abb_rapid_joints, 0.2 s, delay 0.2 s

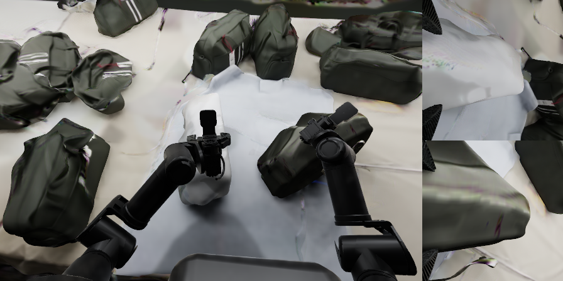R joints -37 -18 16 -72 -70 24 -77, 618 -395 233, 40 -57 -72, -82 -57 0, 95. L joints -26 16 -33 -106 74 44 78, 552 95 272, 72 14 -68, 19 -98 0, 94. Camera 143 36 957, 49 6 -87, 11 -99 0
T_ROB_R: MoveAbsJ [-36.6,-18.2,16.0,-71.5,-69.9,24.4,-77.4], vmax, fine, tool0;
T_ROB_R: g_MoveTo 94.6;
T_ROB_L: MoveAbsJ [-26.4,16.3,-33.0,-106.2,73.9,44.1,78.2], vmax, fine, tool0;
T_ROB_L: g_MoveTo 94.0;

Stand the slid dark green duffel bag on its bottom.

T_ROB_R: MoveAbsJ [-36.7,-17.9,16.4,-69.2,-69.1,23.2,-75.6], vmax, fine, tool0;
T_ROB_R: g_MoveTo 54.7;
T_ROB_L: MoveAbsJ [-27.8,17.4,-28.9,-112.2,82.7,49.2,86.2], vmax, fine, tool0;
T_ROB_L: g_MoveTo 94.3;
